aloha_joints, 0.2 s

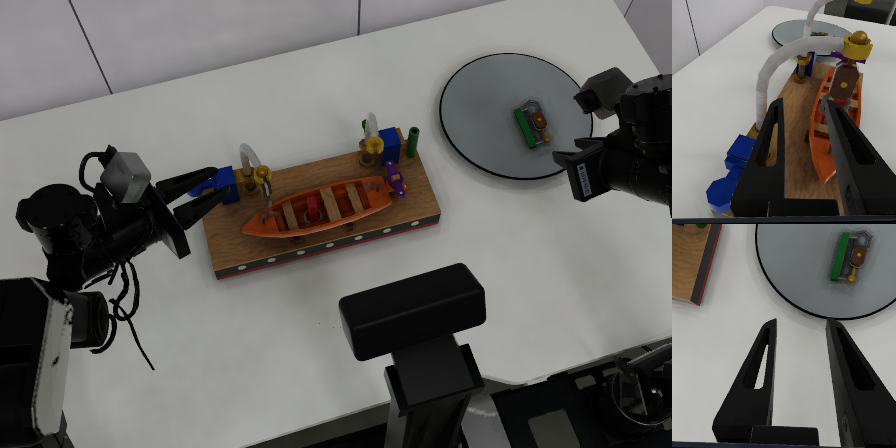R joints 8 71 -55 29 2 -4, 263 -300 172, 70 12 -70, 20 -98 3, 31. L joints -12 107 -35 -66 -59 2, 347 119 156, 32 -94 -7, -94 -33 9, 28. Camera -105 101 902, 43 -13 -89, -28 -96 0
[-0.212, 1.874, -0.608, -1.150, -1.034, 0.035, 0.30, 0.138, 1.243, -0.964, 0.497, 0.030, -0.069, 0.33]

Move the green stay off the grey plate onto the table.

[-0.204, 1.793, -0.642, -0.995, -0.966, 0.049, 0.30, 0.138, 1.312, -0.915, 0.389, -0.003, -0.057, 0.34]
